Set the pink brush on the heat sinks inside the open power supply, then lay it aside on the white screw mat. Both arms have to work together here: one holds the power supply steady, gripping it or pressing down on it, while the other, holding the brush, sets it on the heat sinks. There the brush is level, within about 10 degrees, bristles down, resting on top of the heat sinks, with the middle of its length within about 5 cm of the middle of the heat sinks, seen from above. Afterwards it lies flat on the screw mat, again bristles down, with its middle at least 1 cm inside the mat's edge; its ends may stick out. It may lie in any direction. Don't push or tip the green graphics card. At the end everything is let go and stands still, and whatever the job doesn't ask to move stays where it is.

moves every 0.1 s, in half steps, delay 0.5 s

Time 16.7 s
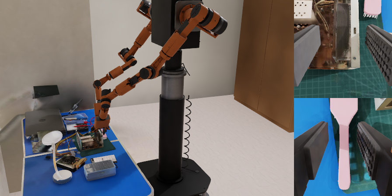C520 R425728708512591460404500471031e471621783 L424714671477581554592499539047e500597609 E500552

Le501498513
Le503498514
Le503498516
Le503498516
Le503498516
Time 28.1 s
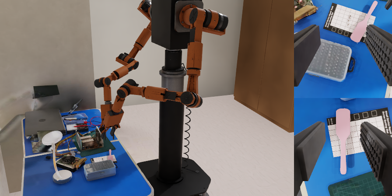C520 R446702632506591458401501488037e475615736 L446683606470587540579500561047e544608547 E500552

hold
hold
hold
hold
hold
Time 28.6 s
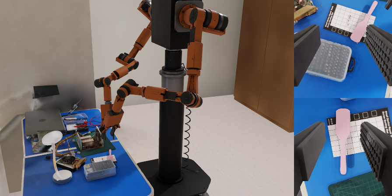C520 R446702632506591458401501488037e475615736 L446683606470587540579500561047e544608547 E500552

done
